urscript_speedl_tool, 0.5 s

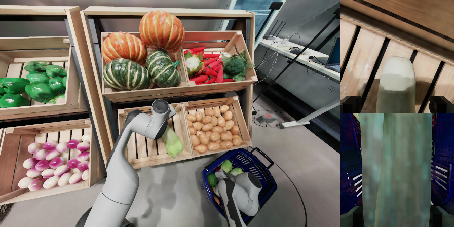R 388 876 31, -21 97 -8, 40 1 -92, 63. L -50 565 391, -6 92 38, 85 -16 51, 76. Camera 1160, 2 78 63, 100 -2 0

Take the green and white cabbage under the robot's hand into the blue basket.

speedl(in_tool([0.003, 0.000, 0.012, 0.00, 0.00, 0.01]), a=5) # right
rq_move(55) # right
speedl(in_tool([0.000, 0.001, -0.001, 0.00, 0.00, 0.00]), a=5) # left
rq_move(0) # left
